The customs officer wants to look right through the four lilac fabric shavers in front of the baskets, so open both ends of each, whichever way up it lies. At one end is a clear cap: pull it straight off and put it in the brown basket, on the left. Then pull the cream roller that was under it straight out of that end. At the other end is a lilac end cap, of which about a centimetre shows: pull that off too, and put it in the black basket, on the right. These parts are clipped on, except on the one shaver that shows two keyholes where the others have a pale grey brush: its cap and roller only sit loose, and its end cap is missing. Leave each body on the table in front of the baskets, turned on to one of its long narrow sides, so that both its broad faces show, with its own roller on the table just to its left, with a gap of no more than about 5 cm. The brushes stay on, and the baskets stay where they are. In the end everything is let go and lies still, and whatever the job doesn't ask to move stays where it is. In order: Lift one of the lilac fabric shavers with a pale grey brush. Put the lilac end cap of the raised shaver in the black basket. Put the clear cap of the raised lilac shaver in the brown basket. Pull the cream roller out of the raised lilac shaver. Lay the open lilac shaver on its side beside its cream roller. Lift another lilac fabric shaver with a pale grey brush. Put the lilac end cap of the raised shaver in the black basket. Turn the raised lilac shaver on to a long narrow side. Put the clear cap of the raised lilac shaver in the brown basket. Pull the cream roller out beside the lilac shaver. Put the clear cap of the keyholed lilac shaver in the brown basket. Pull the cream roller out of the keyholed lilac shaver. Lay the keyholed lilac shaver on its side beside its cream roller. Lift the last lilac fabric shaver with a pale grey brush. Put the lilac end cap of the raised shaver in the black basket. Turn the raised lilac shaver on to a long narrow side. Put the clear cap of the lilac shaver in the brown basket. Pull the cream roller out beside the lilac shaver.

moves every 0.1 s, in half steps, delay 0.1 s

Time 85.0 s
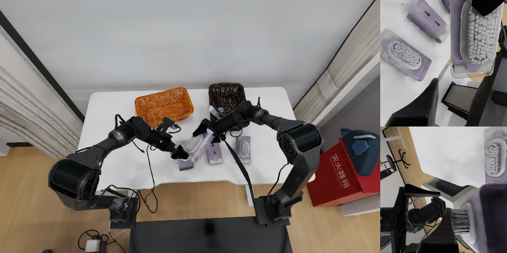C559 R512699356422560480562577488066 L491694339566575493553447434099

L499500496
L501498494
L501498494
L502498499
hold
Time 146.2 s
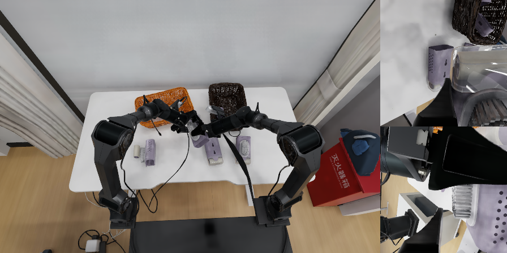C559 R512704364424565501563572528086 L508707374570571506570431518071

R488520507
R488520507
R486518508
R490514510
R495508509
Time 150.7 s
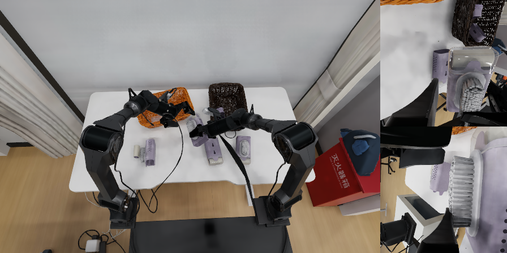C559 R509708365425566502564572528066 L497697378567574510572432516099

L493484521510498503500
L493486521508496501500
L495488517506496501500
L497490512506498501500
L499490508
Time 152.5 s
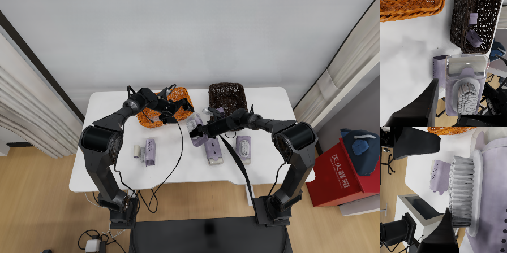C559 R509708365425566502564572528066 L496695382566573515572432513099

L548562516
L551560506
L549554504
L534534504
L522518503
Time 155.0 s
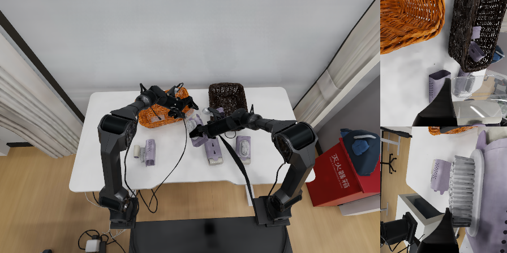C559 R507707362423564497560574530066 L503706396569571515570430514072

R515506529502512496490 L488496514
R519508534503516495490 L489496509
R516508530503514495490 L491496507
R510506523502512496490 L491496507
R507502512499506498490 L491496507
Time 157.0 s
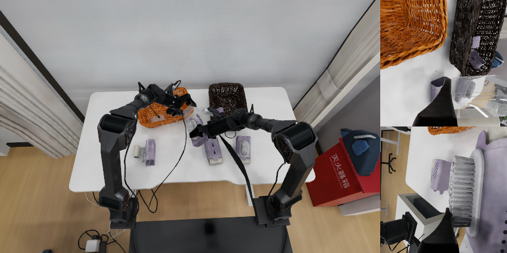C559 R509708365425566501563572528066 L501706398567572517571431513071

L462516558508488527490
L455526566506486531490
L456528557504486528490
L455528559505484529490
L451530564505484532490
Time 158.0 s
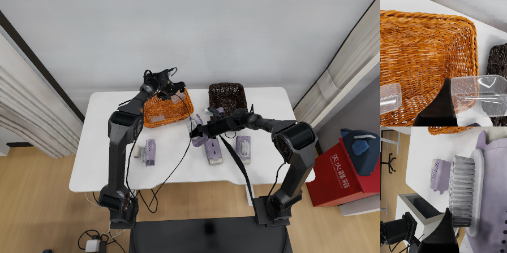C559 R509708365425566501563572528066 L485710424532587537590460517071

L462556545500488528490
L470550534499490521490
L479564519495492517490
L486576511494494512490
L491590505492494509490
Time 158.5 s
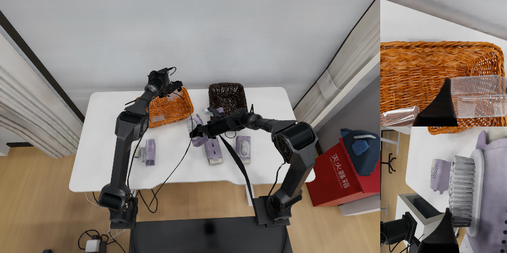C559 R509708365425566501563572528066 L478720433515590540594474522071

L497596500492496506490
L502586499494498502490
L504574499
L503548500
L503528498
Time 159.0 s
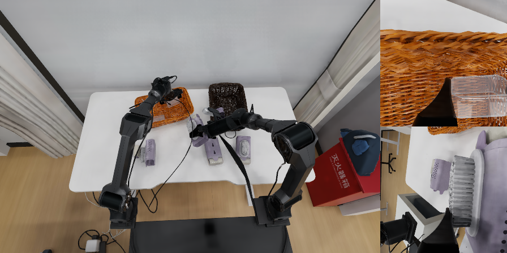C559 R509708365425566501563572528066 L478734433513592537595478524071

L501518494496498501521
L501514494496498501521
L501512494497498500516
L499512493
L499512493
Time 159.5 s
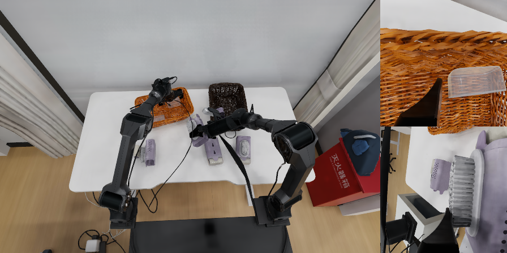C559 R509708365425566501563572528066 L478736433513592537594477524090

L501510494
L501508494
L502478496
L500446497
L506420485498502497500
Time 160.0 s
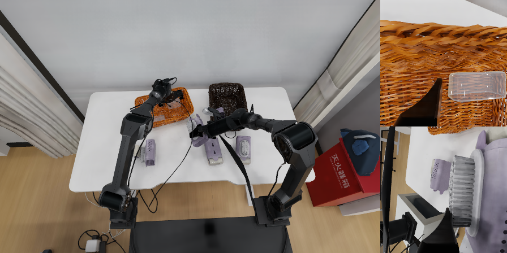C559 R509708365425566501563572528066 L478736432512593535594478525090

L511400479498504491500
L516396469499506486500
L515430473497504490500
L518450458493506485500
L521458440490508480500
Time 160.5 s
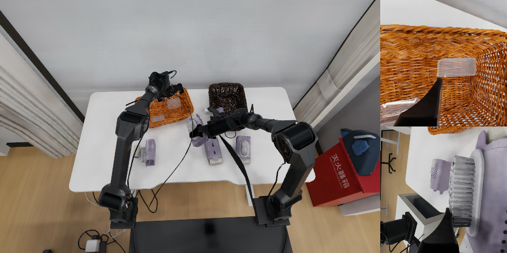C559 R509708365425566501563572528066 L479721428517592534593474524090

L527454425489510473500
L522456447494508477500
L521452453497506477500
L522452447496508475500
L524448437493508472500
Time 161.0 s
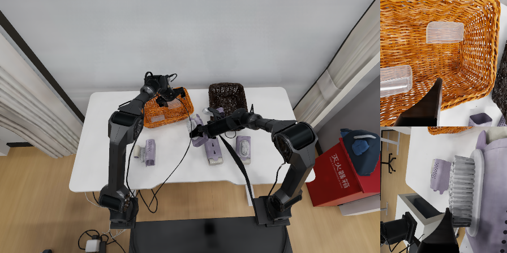C559 R509708365425566501563572528066 L484714414532592524590463522090

L520456454497506477500
L520454451497506477500
L519454444495506474500
L525448435492508471500
L519456450494506477500
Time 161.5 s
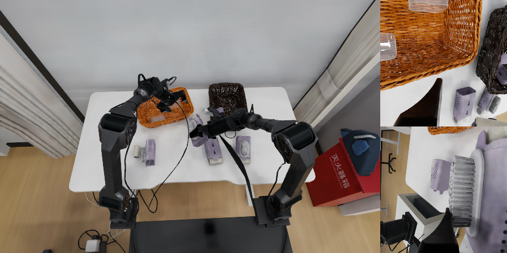C559 R509708365425566501563572528066 L489706401549585517583448520090

L519458450495508478500
L516462449494508479500
L517464451494508479500
L515466458495506481500
L511470466496504485500
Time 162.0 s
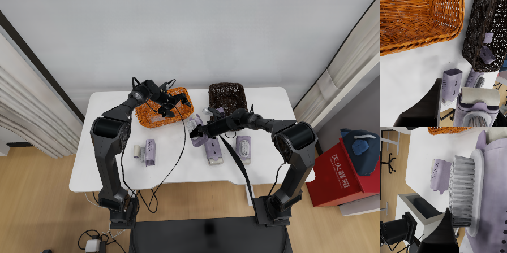C559 R509708365425566501563572528066 L493700392560579512577439520090

L509472473497504487500
L507476477497504490500
L507478479497504490500
L508480481498504491500
L506480482500504490500
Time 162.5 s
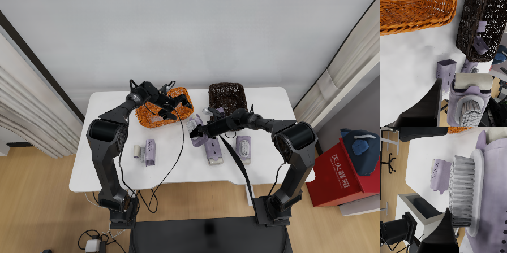C559 R509708365425566501563572528066 L494698387564576509574436520091

L506480482500504490500
L505480483498502491500
L504482489499502493500
L501486494
L500488497
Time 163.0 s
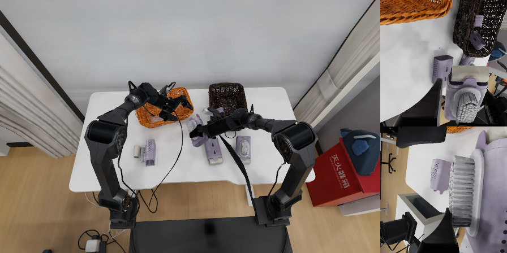C559 R509708365425566501563572528066 L495696385566575508572434520091

L500488497
L500488497
L500490497
L500494497
hold
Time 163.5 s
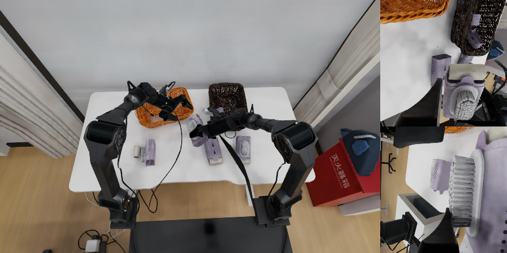C559 R509708365425566501563572528066 L495695385568573508571432519091

hold
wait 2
L516518500500498497500
L531538501499498496500
L541552506
L549560510
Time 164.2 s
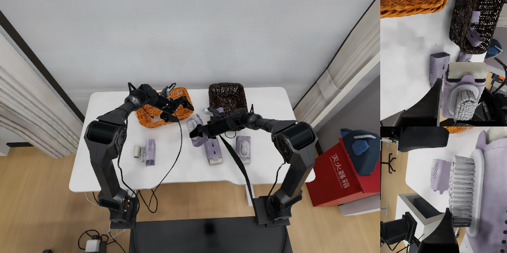C559 R509708365425566501563572528066 L497697384569572507570431520091

L547556511
L546552512
L531536511
L517520509
L509508511
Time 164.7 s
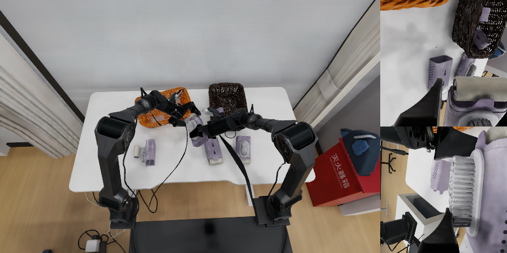C559 R509708365425566501563572528066 L505707384569572506569431521091

L506504511504498499460
L507504509503498500460
L506504508503498500460
L505504506501498502460
L502504506501500502460
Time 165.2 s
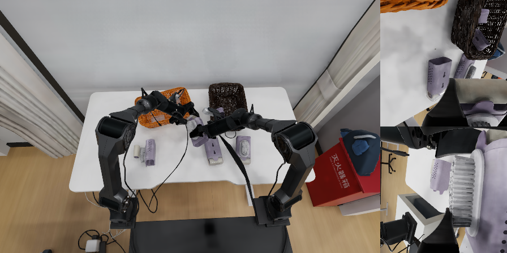C559 R509708365425566501564572527066 L506707385570571507569431521062

L501502504500500500460
L497500515
R496498498 L491500525
R496498495 L490498523
R494498492 L487498526
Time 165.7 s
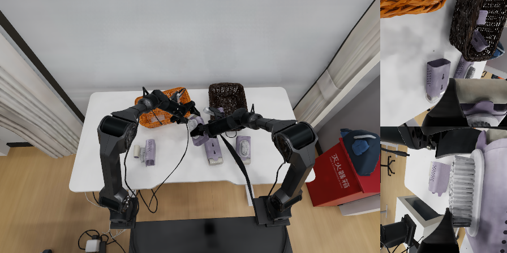C559 R510709366425566503565572526066 L507707386570571506569430519062

R494498489 L482498529
R494498489 L480496533
R493498488 L480496533504494502490
R494498487 L479498535504492502490
R498500494 L482498529502494503490
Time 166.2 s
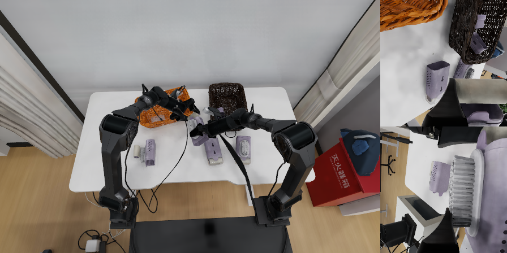C559 R509708365424565501563572528066 L506707390570571506569430520062

R509504511502506499490 L486498521
R512504516500510497490 L488496517
R512504516500510497490 L489496509
R510504515500508497490 L490498500
R506502511502506499490 L490498497
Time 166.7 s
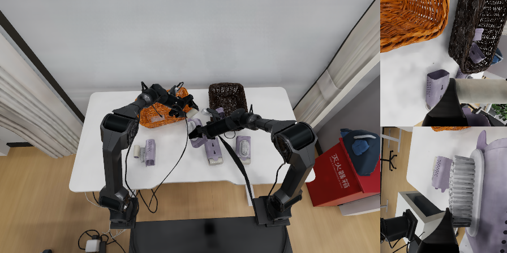C559 R508708364424565500562572529066 L505707395569572510569431520062

R504502505 L492498496
L492498496
L495498497
L498498497
hold
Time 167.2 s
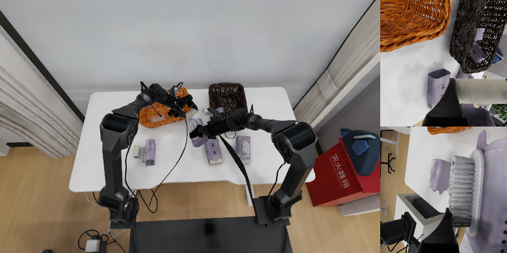C559 R509709365425566502564572528066 L504707395569572509569431521062

hold
hold
hold
hold
L487502493507508505490
L474506487513516510490
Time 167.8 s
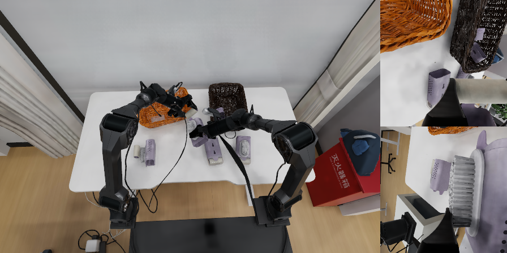C559 R509708365425566502563572529066 L503707395569572508570431520062

L460510478522526515490
L449512471526532520490
R489506486492496493490 L444514468527536522490
R479514471484492487490 L444514468527538522490
R467524455477488477490 L444514468527540522490
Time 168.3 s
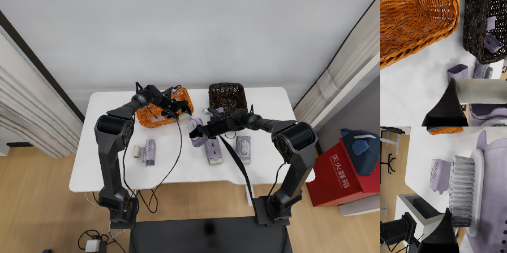C559 R509709364425567501564572527066 L495708391562578507578438497062

R460534443472482471490 L443514466527540522490
R463540437471482464490 L444514465526540523490
R469542438475484459490 L443514463525540521490
R478544446481490454490 L444514465523542523490
R481546454484494451490 L444514465523542523490
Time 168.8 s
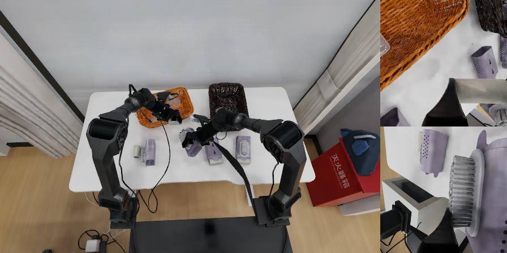C559 R501716353444581482578558523066 L482711384551586504580454462062

R486544466493500449490 L444512465522542521490
R489542476498502448490 L443512463522544521490
R489536486507508451490 L443512463520544519490
R491532495513512452490 L445514462519544521490
R487526503521516455490 L446514461518544519490
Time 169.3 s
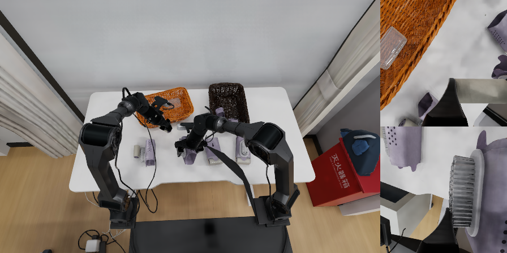C559 R498722348470594481592534521066 L472712377541591502571470436062

R483522511526518459490 L445514459516546520490
R478514517531520465490 L445512459516546520490
R475508523535522470490 L446512461515546519490
R477526523535522477490 L446512461515546519490
R479544522534520481490 L448512460514546517490
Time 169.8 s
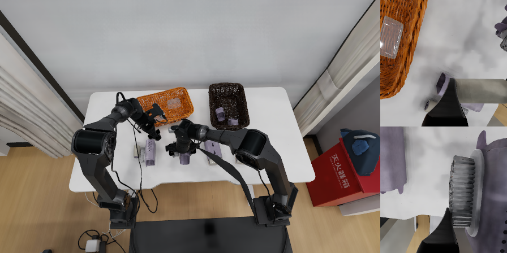C559 R494725350492600501599507513066 L461713369530595499549484414062

R487564516523512487490 L452512462511544517490
R490568513513506494490 L458510467510540515490
R490562510509502498490 L466508473507534512490
R493542508507500499490 L476506483506522508490
R498536504 L479508483505520506490
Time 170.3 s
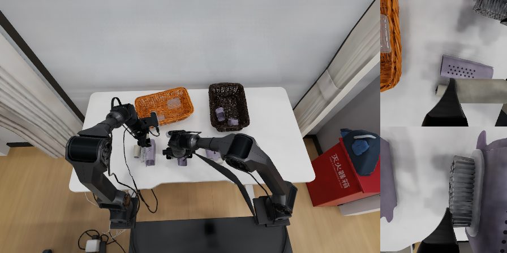C559 R492737352500599512600499506066 L453714362520598498524493403062

R498534501 L478508482505520506490
R498534501 L477508480506520508490
R498534501 L479508483505518506490
R498526501 L486506488504514505490
R500524500 L487506490504514505490
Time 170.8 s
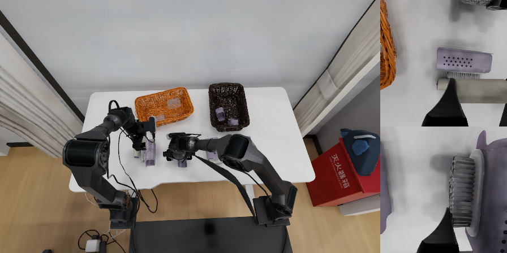C559 R492742352500599513600499506066 L449715359517599498512496401062

R501524502 L486506488502514506490
R501526502 L484506487502514506490
R501526502 L486506486504514505490
R501518502 L490506487502510503490
R501512502 L494506492502506503490
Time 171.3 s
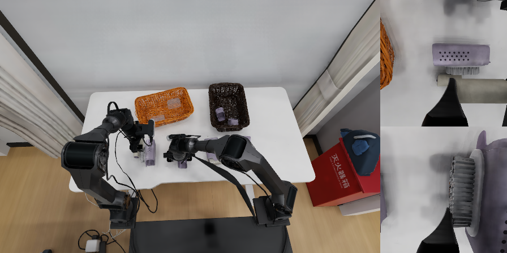C559 R492745352500599513600499506066 L447715357514599497504497400062

R501510502 L496506498
R501510502 L499504498
R501510502 L499504498
R500508500 L499504498
R502508499 L499504498
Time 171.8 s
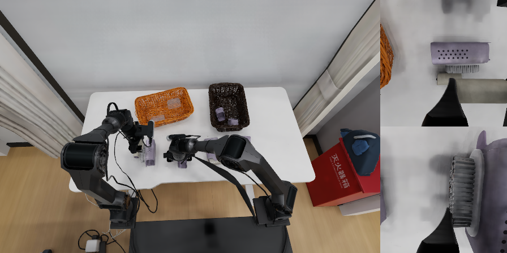C559 R492745352500599514600499506066 L447715357513599498503497400062

R502506499
R502506499
R502506499
R502504499
R500504500
R502504499
R502504499
hold
R502504499
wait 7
R500502500500500500519
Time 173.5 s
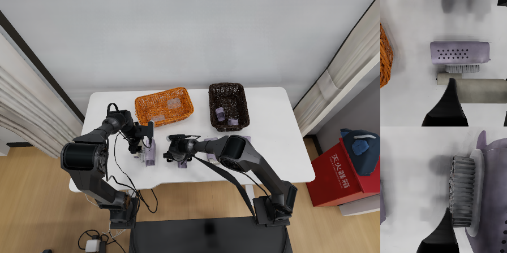C559 R492745352500599515600499506066 L446715357513599498503498400062

R500502500499500498519
R500502500499500498514
R497484502
R491476505
R491478505
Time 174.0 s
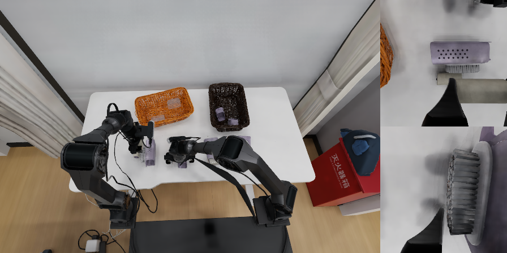C559 R493749352502599514600497506083 L446715357513599498503498400062

R492482503
R496458498
R499436493
R515422490 L516506500500500497490
R530420489 L534512501501500494490
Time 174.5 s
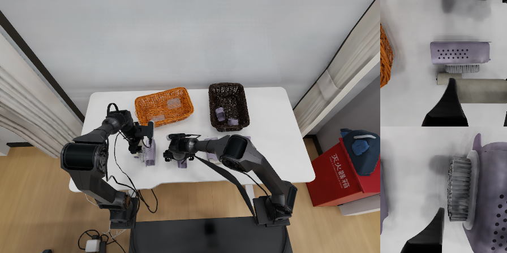C559 R492739352500599515600499506083 L447716357513599498503498400062

R541428488 L545516502499500493490
R563448489 L562524502498498491490
R576462493 L572530501497496490490
R586468499 L580532501499496488490
R565480502 L561524500497494490490
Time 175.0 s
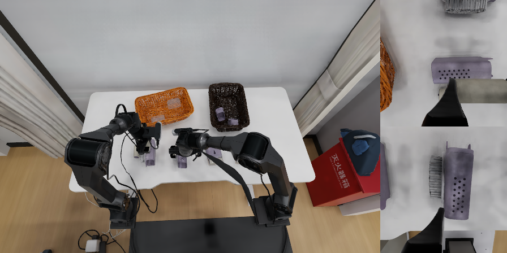C559 R502726350500599515600499507083 L456719357516599499500499400062

R561478503 L564528500497494490490
R562476502 L572534501497496490490
R568474502 L581538502499496488490
R564476503 L572552504499496488490
R558478503 L562564504500494490490
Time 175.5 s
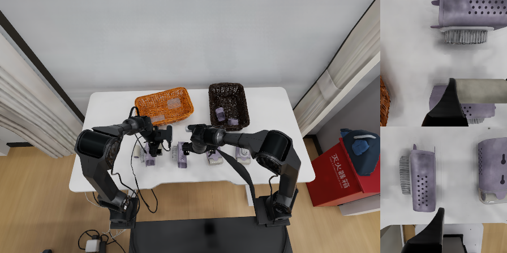C559 R516719351501599514600498506083 L469726357522597498501498400062

R537488501 L542550505499496493490
R542498502 L524560501
R554504501 L513572500
R544506501 L509558495
R554506501 L506546498
